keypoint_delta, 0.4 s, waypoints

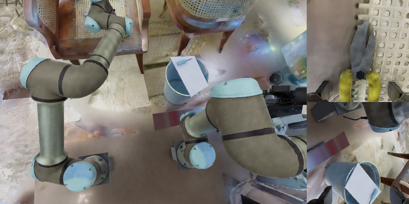R 547 676 225, -60 77 20, -73 -64 26, 87. L -153 921 710, 24 97 5, -19 0 98, 88. Camera 1332, 6 96 27, 100 -7 0

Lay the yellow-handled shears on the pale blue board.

R500500500503503499497497502 L500489500503500486497500514
